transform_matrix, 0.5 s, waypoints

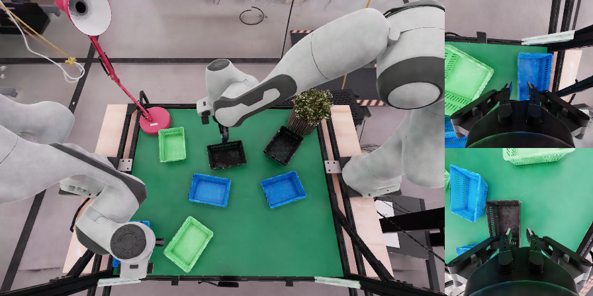R 154 19 107, -23 -5 -97, 96 17 -23, 36. L -256 290 106, -1 23 -97, 0 97 23, 36. Camera -256 13 922, 40 1 -92, 0 -100 -1
right matrix: -0.171 0.958 -0.228 0.154 0.985 0.165 -0.046 0.019 -0.006 -0.232 -0.973 0.107; gripper: 0.036
left matrix: -1.000 -0.001 -0.005 -0.256 -0.002 0.974 0.227 0.290 0.005 0.227 -0.974 0.106; gripper: 0.036

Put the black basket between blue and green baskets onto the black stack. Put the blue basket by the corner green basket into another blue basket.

right matrix: -0.172 0.960 -0.223 0.146 0.985 0.167 -0.040 0.027 -0.001 -0.226 -0.974 0.061; gripper: 0.032
left matrix: -1.000 -0.003 -0.005 -0.262 -0.004 0.976 0.219 0.299 0.004 0.219 -0.976 0.060; gripper: 0.032
